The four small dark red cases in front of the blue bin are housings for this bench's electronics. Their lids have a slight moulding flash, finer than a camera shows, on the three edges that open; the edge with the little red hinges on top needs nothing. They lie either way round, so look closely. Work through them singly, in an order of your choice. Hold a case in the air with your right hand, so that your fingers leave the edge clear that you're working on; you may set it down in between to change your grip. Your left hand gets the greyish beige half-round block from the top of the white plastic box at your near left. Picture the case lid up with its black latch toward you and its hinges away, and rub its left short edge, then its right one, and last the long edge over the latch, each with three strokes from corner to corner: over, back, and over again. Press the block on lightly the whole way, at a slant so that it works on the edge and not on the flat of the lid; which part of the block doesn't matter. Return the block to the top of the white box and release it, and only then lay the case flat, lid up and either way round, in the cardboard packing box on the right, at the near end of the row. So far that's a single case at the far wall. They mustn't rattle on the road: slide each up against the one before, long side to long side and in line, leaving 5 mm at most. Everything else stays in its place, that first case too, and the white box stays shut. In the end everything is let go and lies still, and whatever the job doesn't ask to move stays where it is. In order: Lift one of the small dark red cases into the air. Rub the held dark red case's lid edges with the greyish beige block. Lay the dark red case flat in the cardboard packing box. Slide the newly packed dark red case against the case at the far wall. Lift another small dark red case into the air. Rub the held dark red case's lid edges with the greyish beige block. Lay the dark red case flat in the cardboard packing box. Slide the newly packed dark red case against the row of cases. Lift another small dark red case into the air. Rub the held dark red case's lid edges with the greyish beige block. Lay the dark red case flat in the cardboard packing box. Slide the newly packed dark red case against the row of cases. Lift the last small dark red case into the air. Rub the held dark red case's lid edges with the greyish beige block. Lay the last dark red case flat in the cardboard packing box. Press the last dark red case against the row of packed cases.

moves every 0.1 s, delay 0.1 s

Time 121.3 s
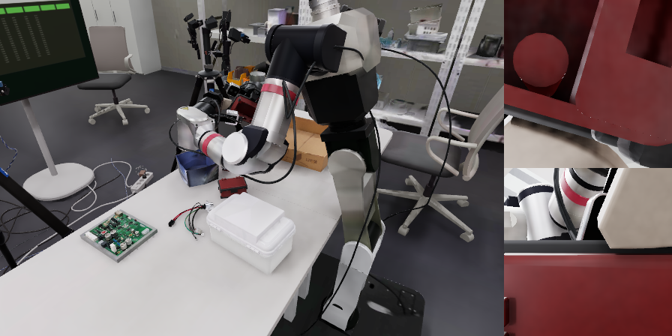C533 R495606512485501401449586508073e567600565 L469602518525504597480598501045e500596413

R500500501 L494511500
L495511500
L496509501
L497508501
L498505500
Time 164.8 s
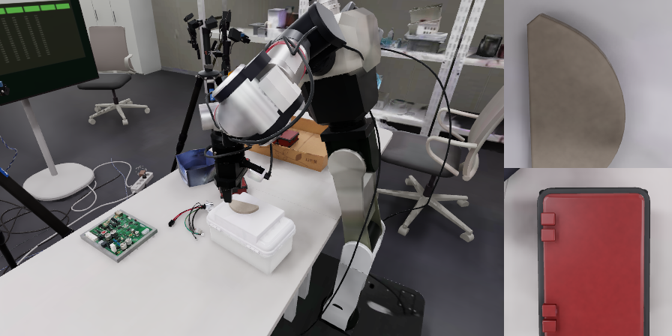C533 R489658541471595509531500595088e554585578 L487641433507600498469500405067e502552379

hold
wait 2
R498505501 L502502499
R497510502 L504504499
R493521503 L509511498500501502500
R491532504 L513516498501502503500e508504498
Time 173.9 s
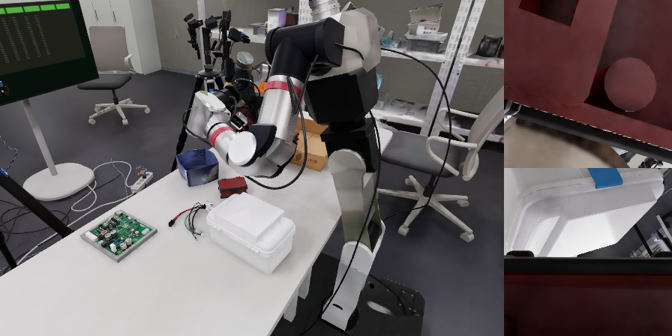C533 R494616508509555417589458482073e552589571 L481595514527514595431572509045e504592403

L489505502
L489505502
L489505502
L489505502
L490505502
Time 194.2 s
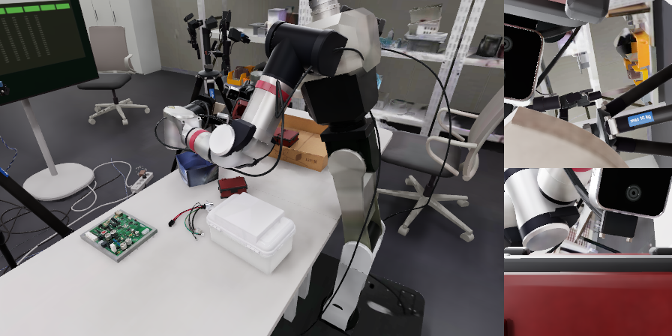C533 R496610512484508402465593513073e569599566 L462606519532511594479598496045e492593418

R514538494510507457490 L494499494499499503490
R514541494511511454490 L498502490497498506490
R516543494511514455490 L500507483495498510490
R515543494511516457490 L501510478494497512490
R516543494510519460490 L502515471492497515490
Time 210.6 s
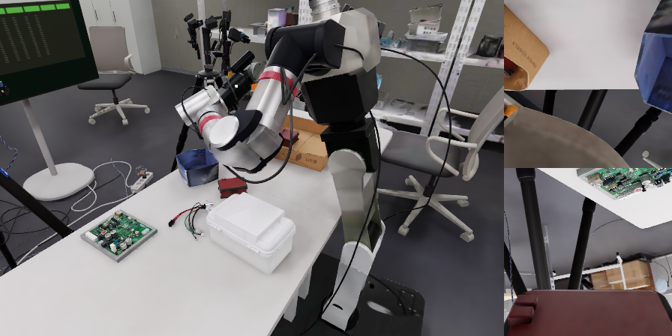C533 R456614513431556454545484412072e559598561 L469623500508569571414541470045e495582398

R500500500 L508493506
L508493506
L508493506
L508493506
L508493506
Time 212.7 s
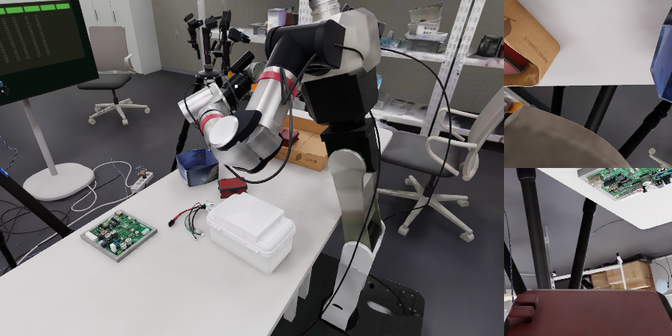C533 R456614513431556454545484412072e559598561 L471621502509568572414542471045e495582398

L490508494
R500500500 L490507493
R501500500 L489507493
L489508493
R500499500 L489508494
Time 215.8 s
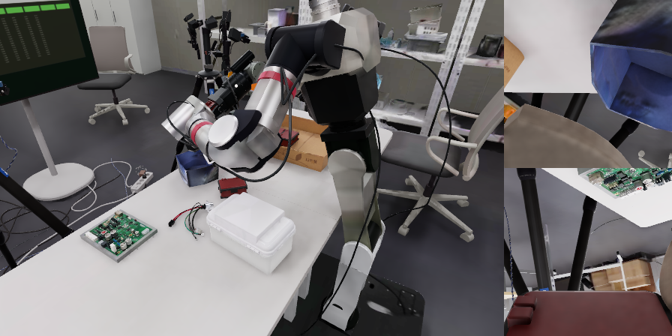C533 R456614513430555454545484412072e559598561 L459630495508569572414541470045e494582399

L508494505
R500500500 L508493505
R500501500 L508493505
L508493505
L508494505
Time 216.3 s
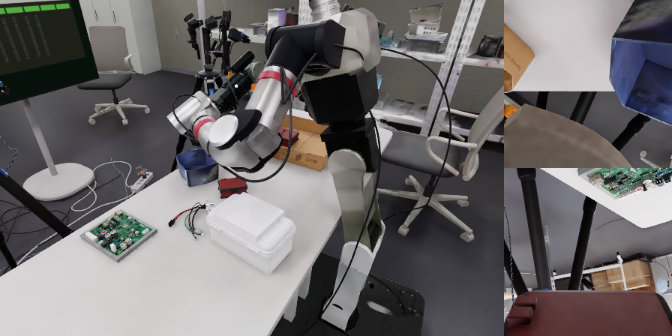C533 R456614513430556454545484412072e559598561 L463627497508569572414541470045e495582398

L508494506
L508493506
L508493506
L508493506
L508493506
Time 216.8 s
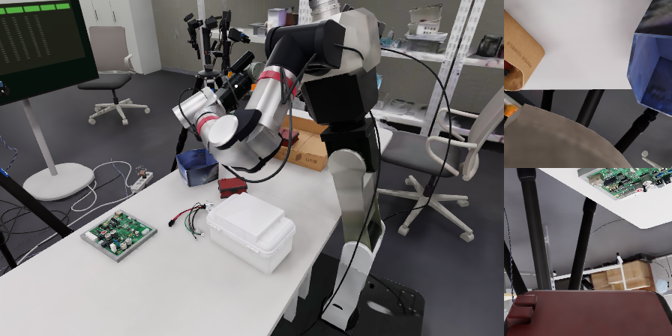C533 R456614513431556454545484412072e559598561 L467624499508569572414541470045e495582398

L508493506
L508493506
L508493506
L508493506
L508493506
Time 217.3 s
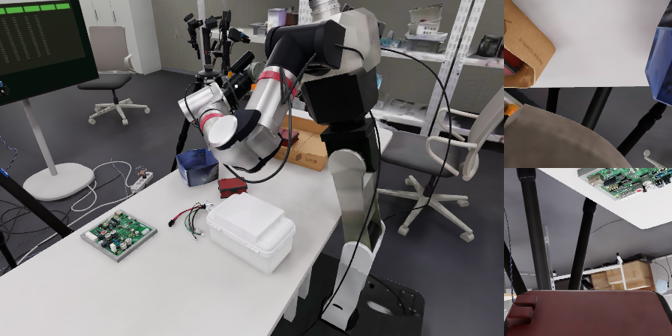C533 R456614513431556454545484412072e559598561 L471621502508569572414541470045e495582399

L508493505
L508493505
L506494505
L504496504
L502498502
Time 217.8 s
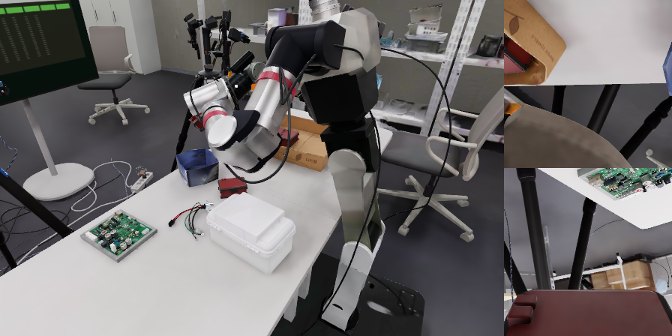C533 R456614513431556454545484412072e559598561 L475618504508569572414541470045e495583399

hold
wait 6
L503501498
L505503494
R501500502 L507507485498500499490
R501499505e500495510 L510510477496499498490
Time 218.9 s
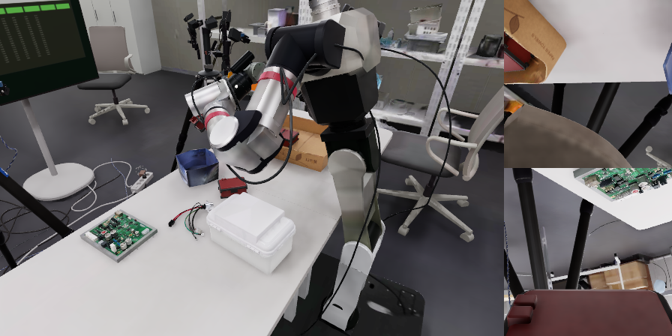C533 R456614512431556454545483412072e559598561 L476619503508569572414541470045e496582397

R509501512504500499490e506494517 L505514466490494496490
R516501518507499499490 L500515459486491494490
R528504527509498498490 L500519446480487493490
R538508535511497497490 L502523435476483492490
R543509540513497496490 L507526429475482493490
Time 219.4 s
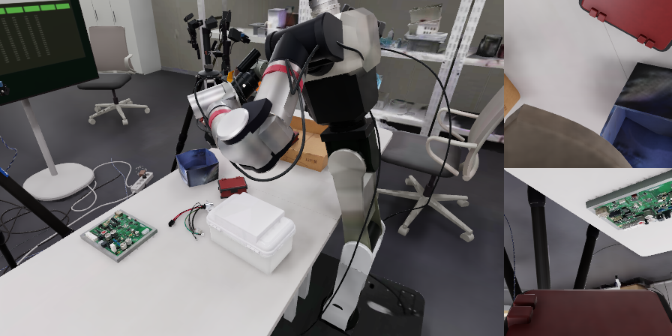C533 R466617521435563458547491412072e565596570 L478625482505583555426540447045e501574388

R545510541513496496490 L512528427474481493490
R545510541513495495490 L519530427474481495490
R546510542513495494490 L522531427475482497490e518477484
R546509541512495494490e538482520 L525530436479484497490e516479487
R546510541512495493490e538481516 L525528444482487498490
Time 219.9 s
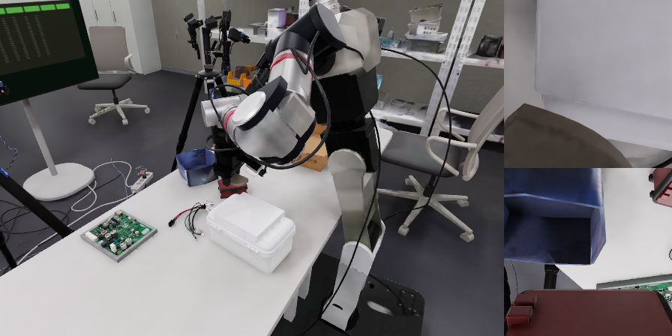C533 R490623542446578469556506417072e584587585 L485640446500599516454514412045e511564379

R546509541511494493490 L520525461488491499490
R546509542511494492490 L515523474492494499490
R546510542511494492490 L507519487496497499490e498500500
R546509540510493492490 L504516493e492500501
R546509540509493491490 L500511495
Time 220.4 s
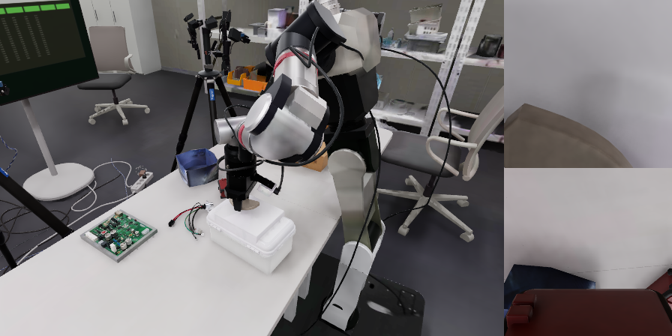C533 R515630563462590480567512427072e602573593 L492651433501600501465501406045e516563378

R546509541509494490490 L501507496
R546510542509494490490 L501504497
R546510541509493490490 L501502497
R546510542508493489490e515472501 L501501497499500500523
R546510542507494489490e512475500 L500501497499500500523e493495500
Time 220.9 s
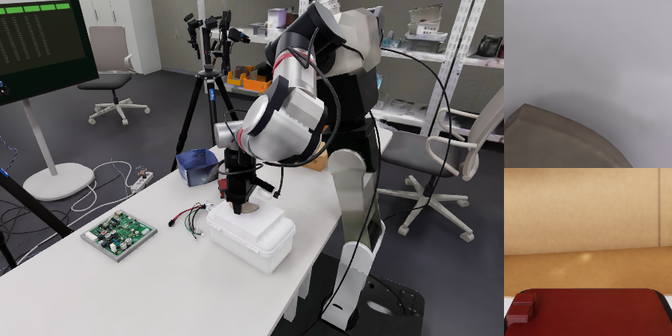C533 R540636584482598491579509439072e613555597 L492653432500600501465501406047e515563378

R543509539506495489490 L501501497499500500519e492495500
R539508535506494490490 L500501497
R527505526505496493490 L501500498
R519503519503498495490 L500498499
R509501511 L497488500499499499500
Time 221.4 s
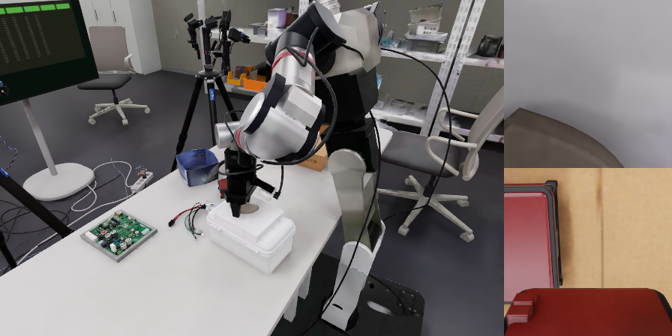C533 R560640600500600499585500447072e617546597 L492654432500600500465500406067e513562378

R502499505 L495478502
R498498503 L489474504499498497500e473477501
R498498503 L487474504498497495500e466475504
R498498503 L486481504
R498498502 L490489503499499499500
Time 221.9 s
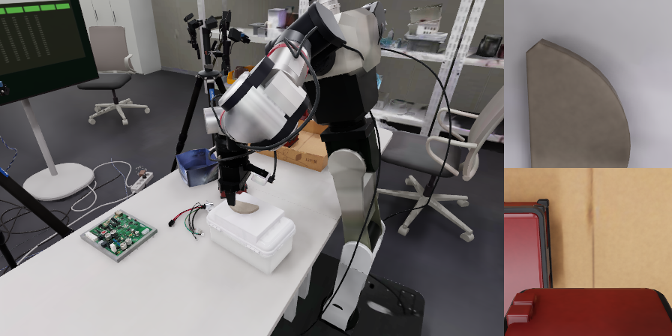C533 R562641602501600499585499448072e617545597 L488643433506600498469500405067e504554378

R498499501 L496496501
L497499500e492492502
Le494492501
hold
hold
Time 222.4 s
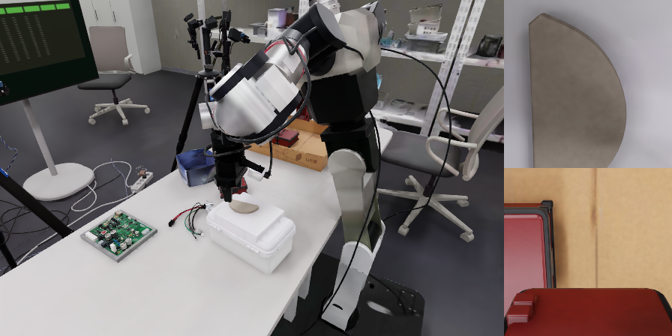C533 R562640602501600500585499448072e617545597 L487641434507600498469500405067e501552379

hold
R503507503
R506513505
R515530510
R521543515500499500490
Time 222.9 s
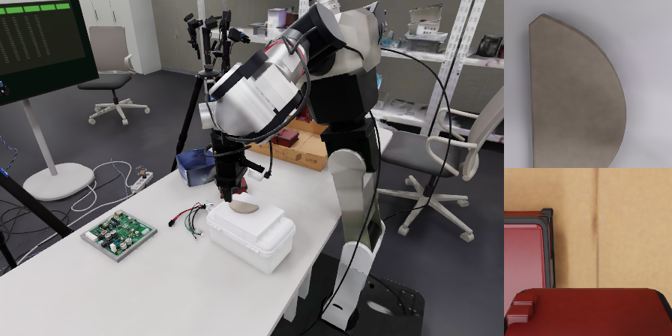C533 R562643604501600500585500448072e617546597 L487641433507600497470500405067e500552379

R527553517
R528556519
R522547514
R515536510
R507523505
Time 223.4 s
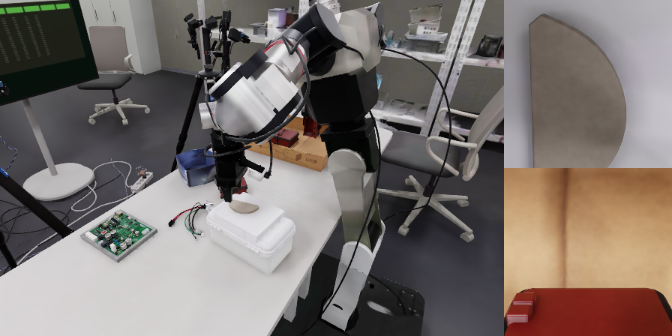C533 R575670613500600500586500449072e618564591 L487641433507600497470500405067e500551379

R504515501
R500508500
R501504500
R501502500500500500514
R501502500500500500512
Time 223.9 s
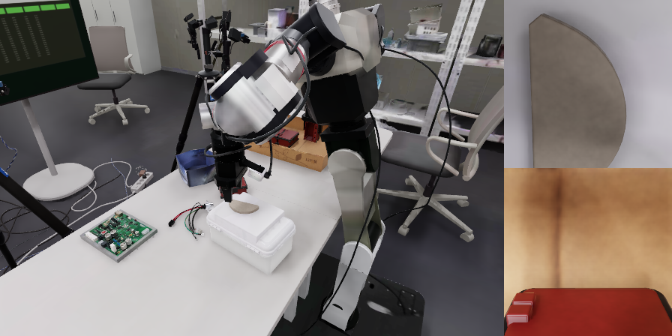C533 R576675614500600500586500449072e617569590 L487641433507600497470500405067e500551379

R501501499500500500509
hold
hold
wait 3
R501495501
R502489503
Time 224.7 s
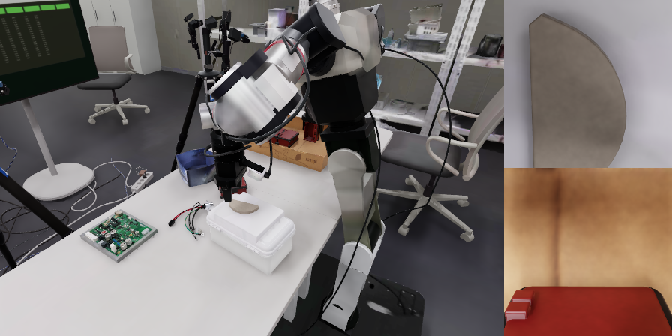C533 R576675614500600500586500449082e617569589 L487641433507600497470500405067e500551379

R503480506
R504473507
R504477506
R503484504
R502492502500500500460
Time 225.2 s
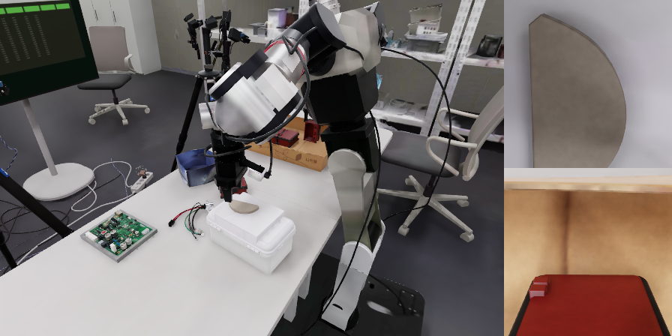C533 R577665617500600501586500449082e620560592 L487641433507600497470500405067e500551379

R500497501500500500460
R500499499500500500460
R499499500500500500460
R499499499502500499460
R498498498504500498490
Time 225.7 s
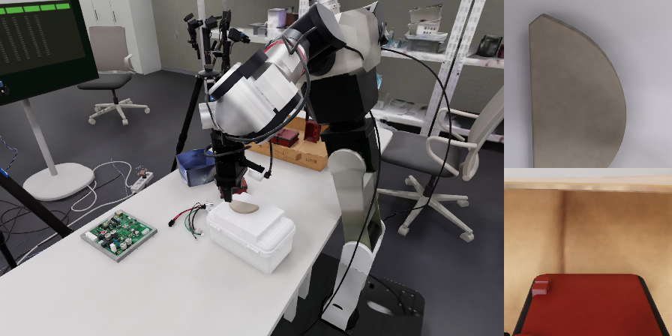C533 R578664617500600501586500449073e620559592 L487641433507600497470500405067e500551379

R494496491509499494490
R493494486515500490490
R487495482518499489490
R486498480519499489490
R484501480518499489490
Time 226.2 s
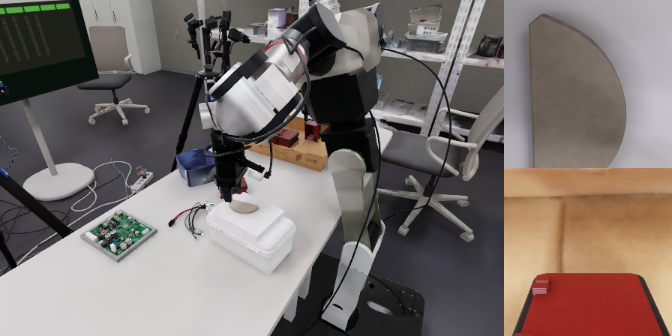C533 R575662612516595526585500448073e618564591 L487641433507600497470500405067e500551379

R486502481518499489490
R488502486513499493490
R492502490508499496490
R496500497504500498490
R498501498
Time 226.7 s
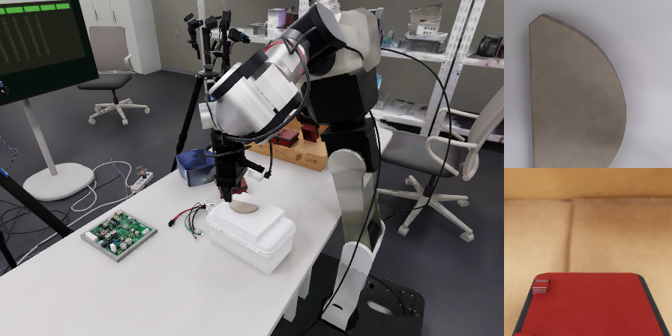C533 R570662604528583548586500449073e609580586 L487641433507600497470500405067e500551379

hold
hold
R499501497500501499507
R497502495
R493505488
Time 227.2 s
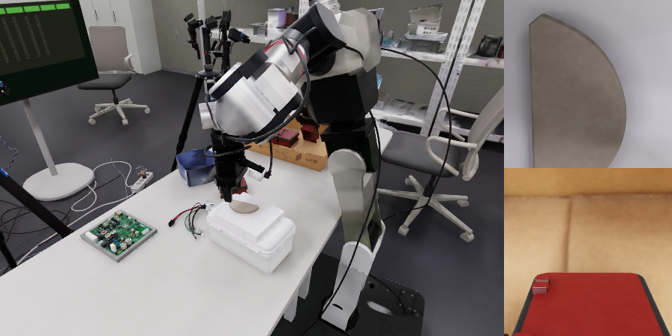C533 R570663604529583548586500449073e608581586 L487641433507600497470500405067e500551379

R490506484
R486511479498500502500
R486514478497500502500
R487517479496500502500
R488518480496500503500
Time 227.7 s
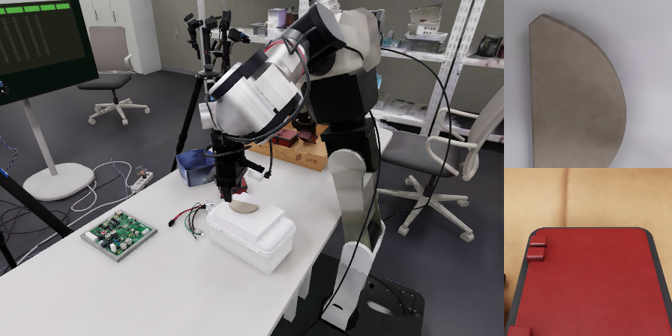C533 R564668594528584546586500448073e604587582 L487641433507600497470500405067e500551379

R490519483495500503500
R491520485494500503500e494505497
R494518489494500503500e496502499
R495515492495500503500
R497510495497500502500
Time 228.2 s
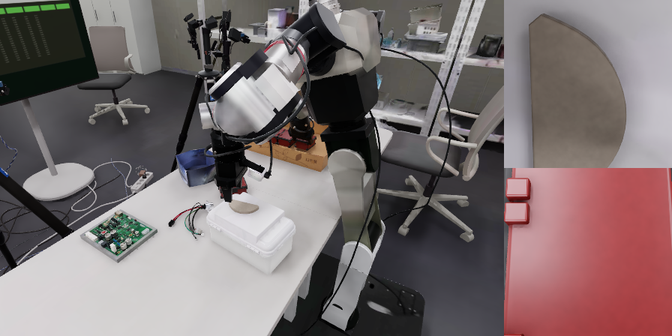C533 R560677587523590538586500448073e601591579 L487641433507600497470500405067e500551379

R499506497498500501500
R500503498498500501515
R500501498499500501515
R501500500500500500510
hold
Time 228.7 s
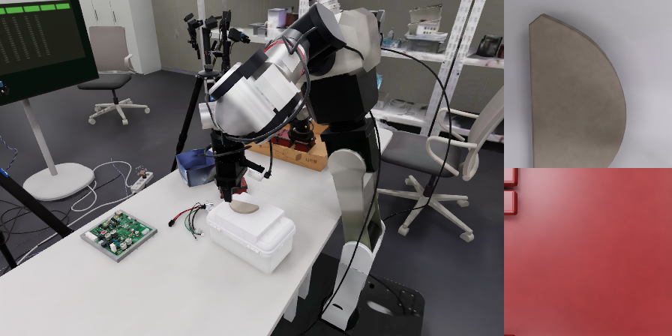C533 R559679586521591535586500448087e601591579 L487641434507600497470500405067e500551379

hold
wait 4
R502498502499500503500
R503495505497499506500
R507494509495498511500
R509494512493498515500
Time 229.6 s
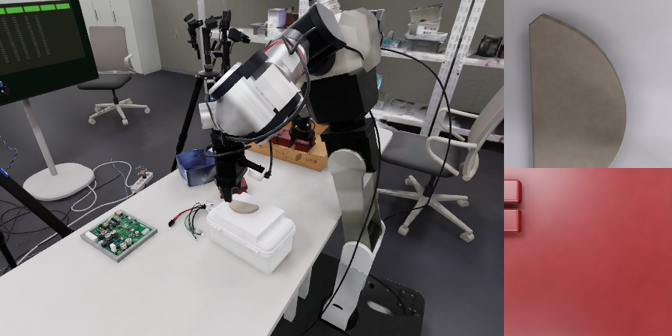C533 R560678587514594532586504449087e606587581 L487641434507600497470500405067e500551379

R515495515491498518500
R515496516490497521500
R515497514492498516500
R512498512494499512500
R505499507496499508500
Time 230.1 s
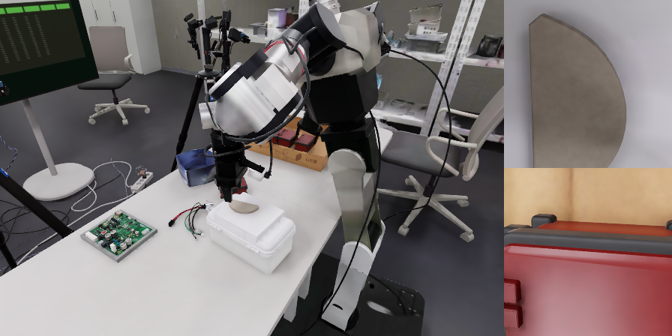C533 R565676595482597517584524451087e622570586 L487641434507600497470500405067e500551379

R504500505
R495500504
R491500506
R489500507
R490500507
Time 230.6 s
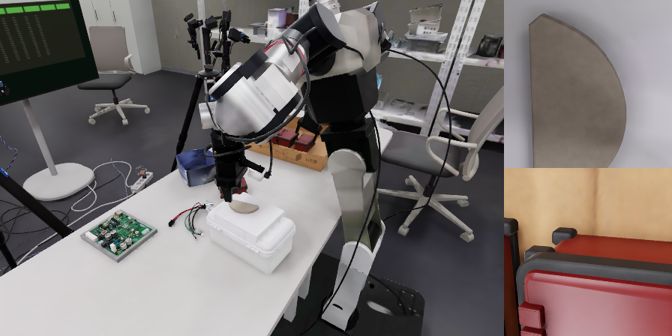C533 R563676598477596514583527451087e622567587 L487641434507600497470500405067e500551379

R491500506
R492500504
R494501503
R495501502
R497501501
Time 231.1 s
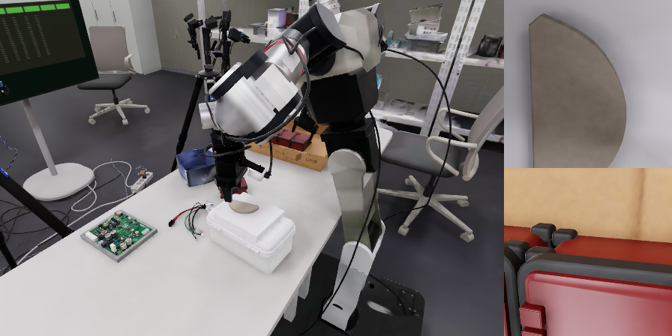C533 R560676600477596515583527451087e619568589 L487641433507600497470500405067e500551379

R497500501
R498500500
hold
R500496497
R501492495
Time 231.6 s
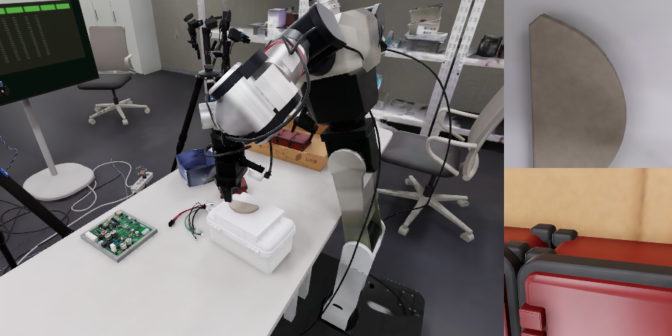C533 R559676600478596514583527451088e619567589 L487641434507600497470500405067e500551379

R498474490
R495459486
R491450484e509470506
R491447483e507468506
R493461487
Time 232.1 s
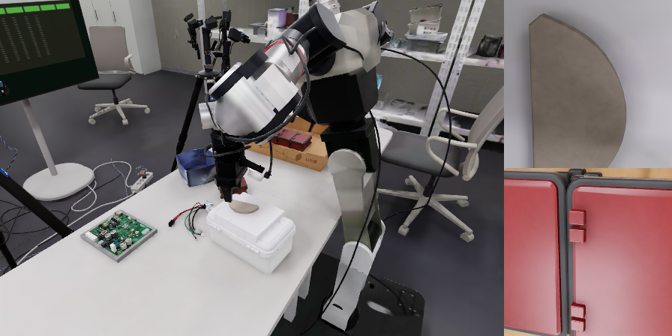C533 R557657594477596515583527451088e622558591 L487641434507600497470500405067e500551379

R496476491
R500490496
R500497498
hold
hold
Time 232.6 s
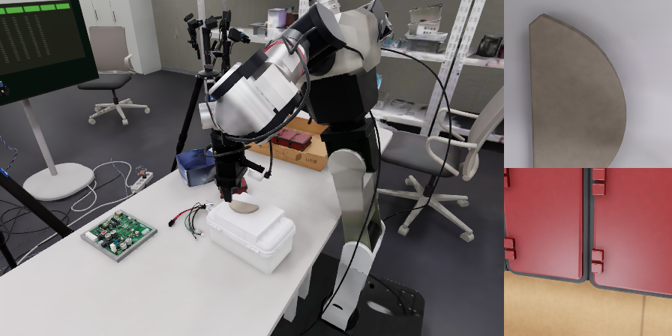C533 R555648591477596514583527451088e622551593 L487641434507600497470500405067e500551379

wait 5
R497500497500499501500
R494500493500497501500
R487500482500492500500
R480499475501489500500
R472499466501484501500
R468499459500480501500
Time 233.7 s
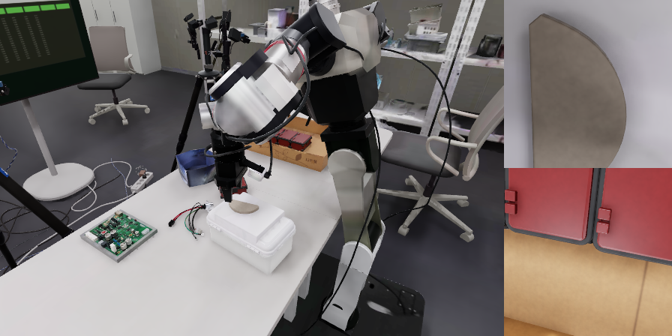C533 R549648583476596513589527462088e619558593 L487641434507600497470500405067e500551379

R465500456500477501500
R464501456501475502500
R464501455501473502500
R465502455502472502500
R465503457503470502500e463532490
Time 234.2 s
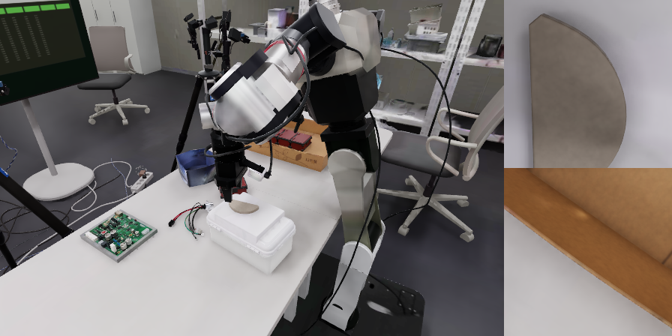C533 R533649560471596502596529506088e605575591 L487641434507600497470500405067e500551379

R465504457503469503500e461529488
R465505456504468503500
R466506457506466503500
R465506457508465505500
R466507457509464505500
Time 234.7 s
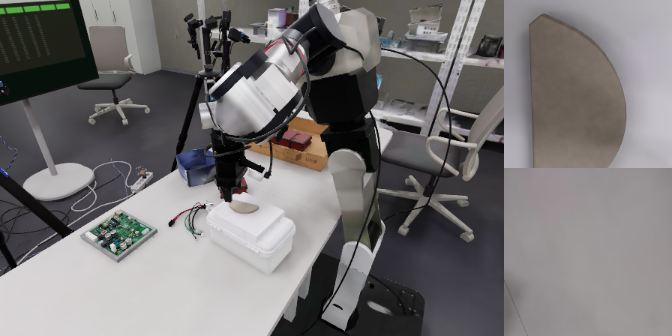C533 R515651537468594492573530562088e584587585 L487641434507600497470500405067e500551379

R466508456510463505500
R465508456511463506500
R467509457513462507500e453504473
R467509458515462508500e455501469
R472509464513468507500
